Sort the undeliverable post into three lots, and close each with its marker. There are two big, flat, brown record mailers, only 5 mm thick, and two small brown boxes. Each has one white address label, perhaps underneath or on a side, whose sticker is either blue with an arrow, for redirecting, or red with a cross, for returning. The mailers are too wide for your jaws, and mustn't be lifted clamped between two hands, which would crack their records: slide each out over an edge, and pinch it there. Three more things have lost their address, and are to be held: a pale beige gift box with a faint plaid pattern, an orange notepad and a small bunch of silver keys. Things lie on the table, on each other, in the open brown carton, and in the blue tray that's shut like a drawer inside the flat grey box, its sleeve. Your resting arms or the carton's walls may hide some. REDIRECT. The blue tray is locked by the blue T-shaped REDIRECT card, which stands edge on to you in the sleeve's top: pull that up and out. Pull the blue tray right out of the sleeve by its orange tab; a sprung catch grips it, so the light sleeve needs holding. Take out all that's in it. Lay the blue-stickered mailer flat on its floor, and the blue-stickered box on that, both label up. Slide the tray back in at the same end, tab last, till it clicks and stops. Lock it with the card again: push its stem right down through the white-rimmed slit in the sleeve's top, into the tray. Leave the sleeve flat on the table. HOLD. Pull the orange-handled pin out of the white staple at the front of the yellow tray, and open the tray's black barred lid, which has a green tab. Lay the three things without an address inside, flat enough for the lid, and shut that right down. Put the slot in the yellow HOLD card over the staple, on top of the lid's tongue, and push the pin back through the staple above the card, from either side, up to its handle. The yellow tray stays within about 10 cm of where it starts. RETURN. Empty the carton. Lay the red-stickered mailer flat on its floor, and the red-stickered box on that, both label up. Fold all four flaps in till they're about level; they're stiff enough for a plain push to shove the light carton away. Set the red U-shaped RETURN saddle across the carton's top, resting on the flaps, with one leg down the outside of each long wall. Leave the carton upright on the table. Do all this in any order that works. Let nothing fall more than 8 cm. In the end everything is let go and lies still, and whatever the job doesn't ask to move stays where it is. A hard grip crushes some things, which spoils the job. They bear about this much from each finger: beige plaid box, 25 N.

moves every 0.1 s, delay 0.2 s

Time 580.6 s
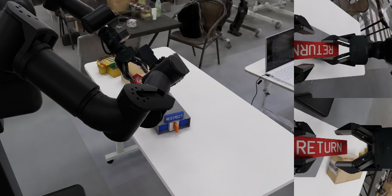C534 R500649490470571564575476562044e487597375 L493642497559565453425525439067e394578569

L503505497
L503505496
L504505496
L504505496
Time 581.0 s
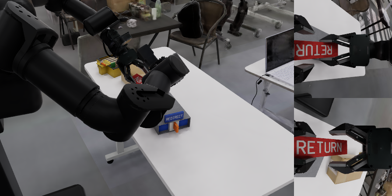C534 R500649490470571564575476562044e487597375 L494644496559565453425525439067e396580568

L502504498500500500460
L500502499500500500460
L500501499500500500469
L501501500500500500484
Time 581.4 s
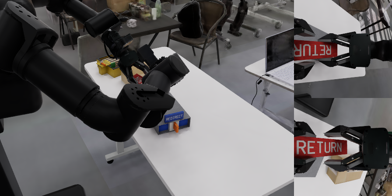C534 R500649490470571564575476561044e487597375 L495645495559565453424525439044e398581567

L501501500500500500484
L501501501501500500484
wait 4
R500500501500500500526
R500500501500500500526
R501500500500500499521
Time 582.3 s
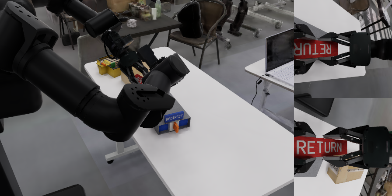C534 R500649490470571564575476562047e487597375 L495645495559566453424525440044e398581567

R502501499499500499506 L499498498
L499499498
L500499499
hold
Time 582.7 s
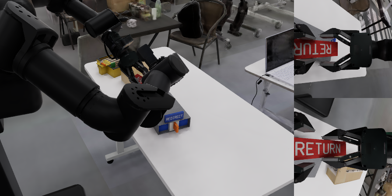C534 R499649490470571564575476562069e487596374 L495645495559566454424525440044e398581567

hold
R505490490
R509479481
R509481485
R509482484
R509480478
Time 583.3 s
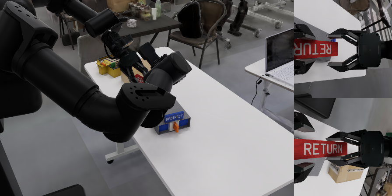C534 R502644485471572563575476562069e487594370 L495645495559566453424525440044e398581567

R511484482
R511490481 L499500511498494501490
R511493473 L499501522497487501490
R514495472 L498502523498487501490
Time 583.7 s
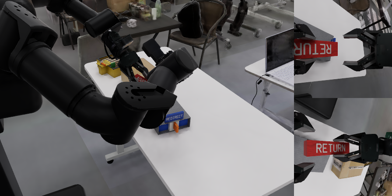C534 R505639478470571563575476562069e486590365 L495645496560566454425525438044e398581567

R514497472 L497503520498488501490
R514497470 L498502523498486501490
R515498471 L497503521498488501490
R515497471 L497503521498488501490
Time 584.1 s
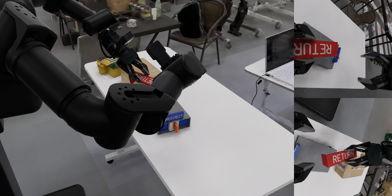C534 R511637466470571563574476562069e484587358 L496645506568565465440521423044e392581568

R515496469e491498486 L497503524497486502490
R515497471e492499488 L497502522498488501490
R508499486 L498502526498486501490
R502500496 L497503531496482502490
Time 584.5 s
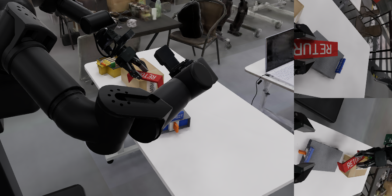C534 R516636454470571563574476562069e481585353 L495646515572565476454518413044e388581569

L497503535496481502490
L497503536497481501490
L497503535497481501490e488506499
L496504534497481502490e490507499
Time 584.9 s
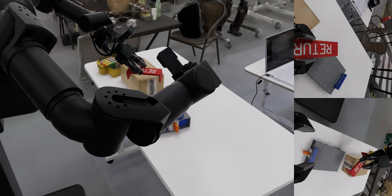C534 R517636453470572563575476562069e481585352 L494646528575565492479512403044e384581570

L496505535497480502490
L497504536497480502490
L496503536496481502490
L497503535497481501490
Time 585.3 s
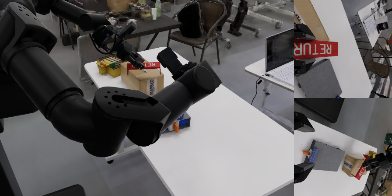C534 R517636453470571563575476562069e481585352 L493647541574567510507507400044e381583569

L497503522499488501490
L497503517498490501490
L498502519497488501490
L498502520498488501490
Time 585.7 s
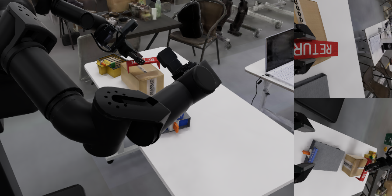C534 R517636453470571563575476562069e481585352 L492648552569569522527504404044e380583569

L499502515499491501490
L499502512499493501490
L499502510499494500490
L499502508499495500490
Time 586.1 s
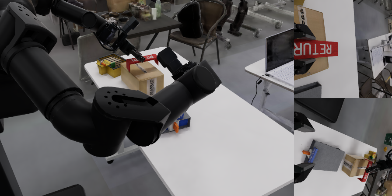C534 R517636453470571563575476562069e481585352 L492648558565570529539502408044e380584569

L498502507499496501490
L499501507499496501490
L499501508499496500490
L500501506499496500490
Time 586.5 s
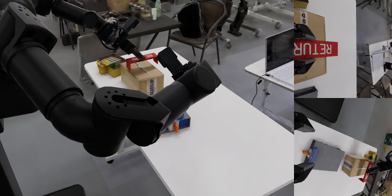C534 R517636453470571563575476562069e481585352 L491648562562571533546501411044e381584569

L499502503
hold
hold
hold
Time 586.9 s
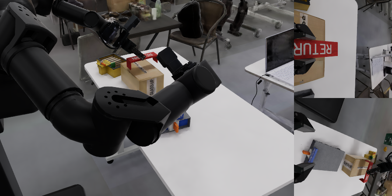C534 R517636453470571563575476562069e481585352 L492648564562571535549500413044e381584569

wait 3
L497503499501501500490
L495506498
L495510497
L497512499
L498513500
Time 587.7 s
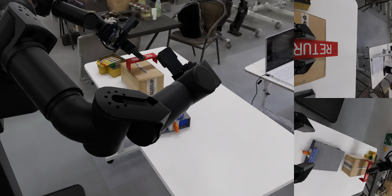C534 R517636453470571563575476562069e481585352 L491650563562570535549500413044e381585569

L499513500
L499515499
L499514499
L499513499
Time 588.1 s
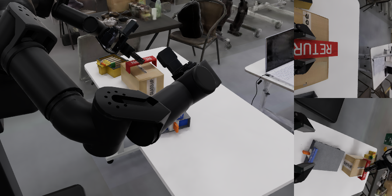C534 R517636453470571563575476562069e481585352 L491655563562570535549500413044e381587568

L499510500
L499509500
L499507500
L499507499
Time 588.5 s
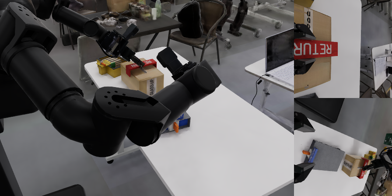C534 R517636453470571563575476562069e481585352 L490659563562570535549500413044e381588568

L500508499
L499507499
L499504499499501500524
L500502500500501500524
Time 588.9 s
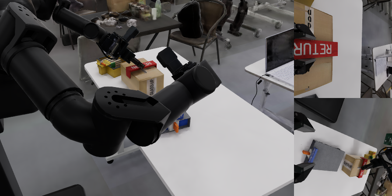C534 R517636453470571563575476562069e481585352 L490661563562571535549500413044e382589567

L499501501500500501520
L498501501500500501506
hold
hold
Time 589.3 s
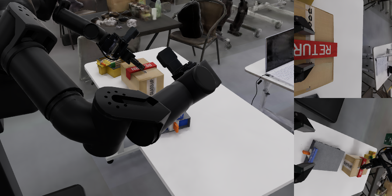C534 R517636453470571563575476562069e481585352 L490662563562571534548500412066e381589567

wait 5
L493491496
L485482491
L479470488
L477461486
L479453488
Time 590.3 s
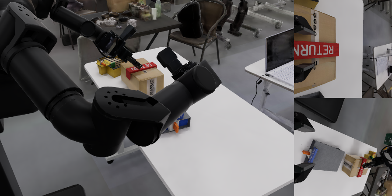C534 R517636453470571563575476562069e481585352 L485656560561572534548500412066e377585569

L482450490
L492468495
L499487499
hold
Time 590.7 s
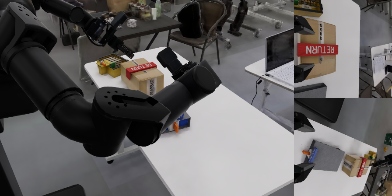C534 R517636453470571563575476562069e481585352 L478641556561571534548500412066e370579570

hold
hold
hold
hold
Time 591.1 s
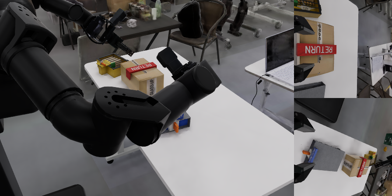C534 R517636453470571563575476562069e481585352 L478639556562571534548500412066e369577571

hold
hold
hold
hold
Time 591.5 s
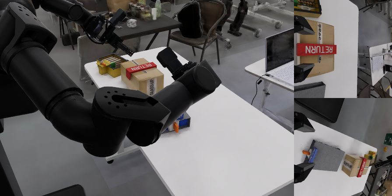C534 R517636453470571563575476562069e481585352 L477639556562571534548500412066e369577571

hold
hold
hold
hold
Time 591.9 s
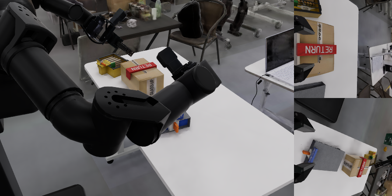C534 R517636453470571563575476562069e481585352 L478639556562571534548500412066e369577571

done
